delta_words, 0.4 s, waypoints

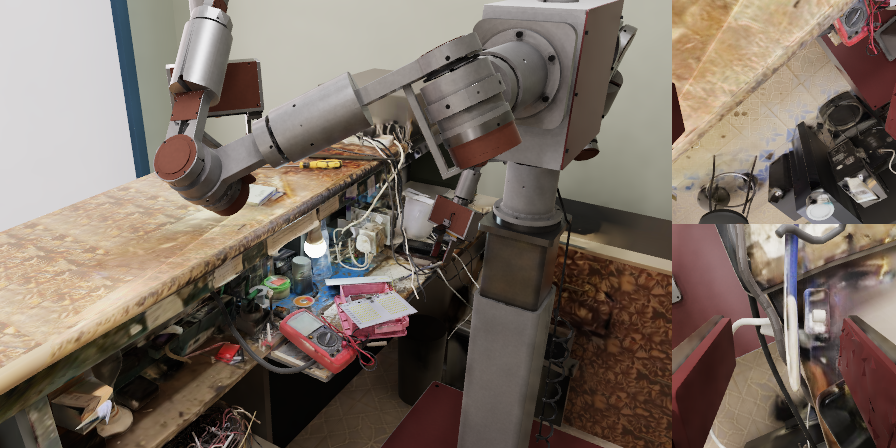R 298 790 1511, -31 93 -20, -53 0 85, 42. L -198 326 1006, 4 100 -4, 97 -3 26, 84. Camera 824, 0 42 91, 100 0 0

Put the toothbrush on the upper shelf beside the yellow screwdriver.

R left 1 down 3 tipaway 0 close 17 L right 0
